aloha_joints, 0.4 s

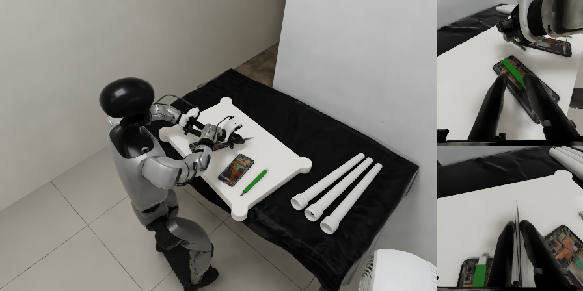R joints -57 9 35 49 56 17 -60, 422 0 80, 79 -21 -58, -25 -97 1, 6. L joints -13 50 -19 -7 -36 23 -31, 315 110 94, 57 -68 -47, -77 -64 1, 22. Camera -189 -674 1015, 40 55 -73, 81 -59 0
[-0.221, 0.881, -0.330, -0.122, -0.636, 0.394, -0.544, 0.32, -0.998, 0.149, 0.602, 0.855, 0.974, 0.289, -1.048, 0.08]

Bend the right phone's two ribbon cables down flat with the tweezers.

[-0.224, 0.866, -0.343, -0.157, -0.639, 0.429, -0.510, 0.00, -0.948, 0.037, 0.622, 0.663, 1.016, 0.439, -1.023, 0.00]
